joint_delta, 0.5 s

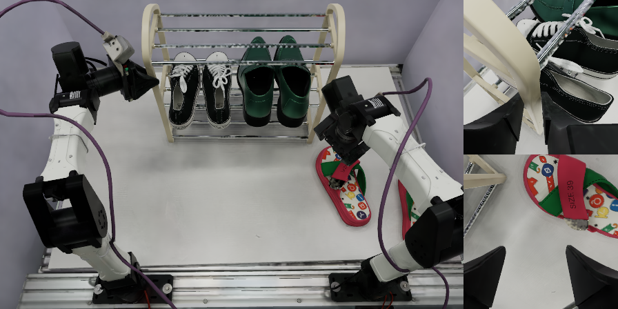R joints 19 89 82 -65 21 69, 322 -223 182, 39 -24 -89, -77 -62 -17, 74. L joints 11 96 85 -12 64 23, 457 244 307, 56 -81 -17, -83 -56 -4, 19. Camera -144 44 952, 50 0 -87, -1 -100 -1

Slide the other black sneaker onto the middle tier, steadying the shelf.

R383565520451456495501 L500500500500500500481
